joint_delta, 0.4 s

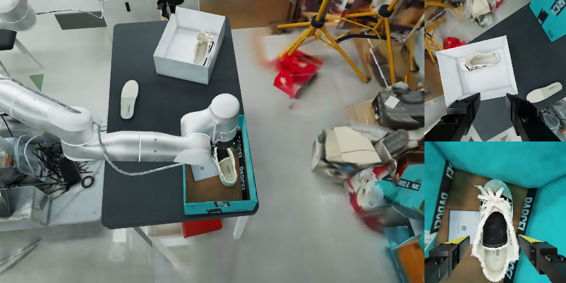R joints -92 34 -21 37 -71 13 -11, 1027 -317 108, 0 0 -100, 97 24 0, 84. L joints 106 67 -14 87 79 -8 -81, 822 293 337, 3 5 -100, -51 -86 -6, 44. Camera 937 -920 1392, 3 46 -89, 100 -7 0

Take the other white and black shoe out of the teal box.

R533492471488493513499496 L500500500500500500500501
